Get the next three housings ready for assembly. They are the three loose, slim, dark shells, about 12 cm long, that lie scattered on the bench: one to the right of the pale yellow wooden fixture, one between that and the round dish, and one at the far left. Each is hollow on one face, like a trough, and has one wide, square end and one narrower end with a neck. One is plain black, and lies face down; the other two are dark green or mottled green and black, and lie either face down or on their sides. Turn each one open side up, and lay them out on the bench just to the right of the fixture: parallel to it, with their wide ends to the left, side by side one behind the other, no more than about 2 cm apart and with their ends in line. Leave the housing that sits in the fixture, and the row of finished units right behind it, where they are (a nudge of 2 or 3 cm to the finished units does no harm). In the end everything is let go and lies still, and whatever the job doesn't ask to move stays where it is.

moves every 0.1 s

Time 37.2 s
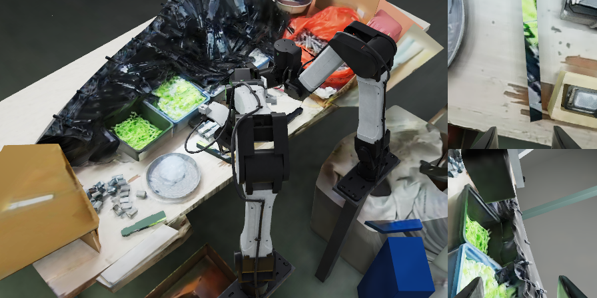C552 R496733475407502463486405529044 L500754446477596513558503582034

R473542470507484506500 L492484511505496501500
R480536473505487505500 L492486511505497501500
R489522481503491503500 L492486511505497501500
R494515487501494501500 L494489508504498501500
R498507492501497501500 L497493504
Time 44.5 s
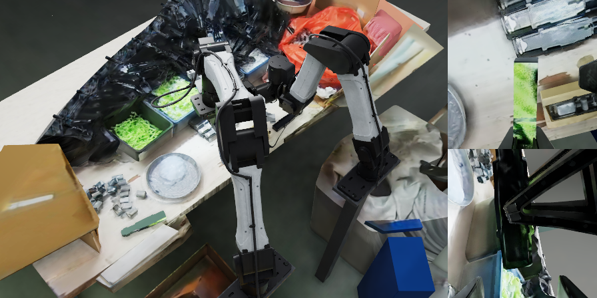C552 R497745472410503456487403521044 L491745460498600507590498544011

L499495503
L499497502
hold
hold
hold
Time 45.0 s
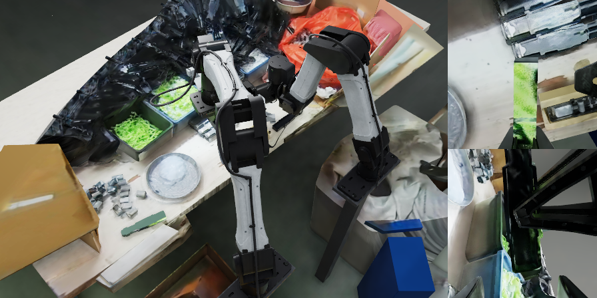C552 R497745472410503456487403521044 L491744461499600509590498543011

hold
R489499497502500500500
R479497495
R471495493505500502500
R467493491506501503500
R473497492504501502500 L500500500500500500504
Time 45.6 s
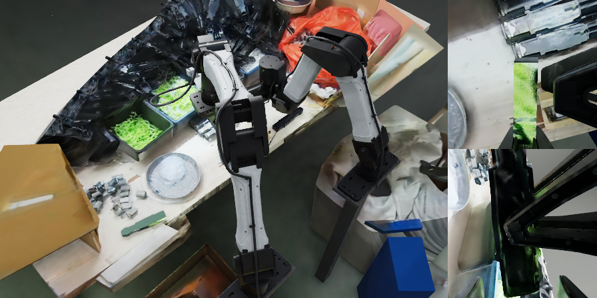C552 R491744469410505456486403519044 L491744461499600509590498544011

R480500495503502501500 L500500500500500500490
R489504499
R495506500501502499500
R497506500
R497506499
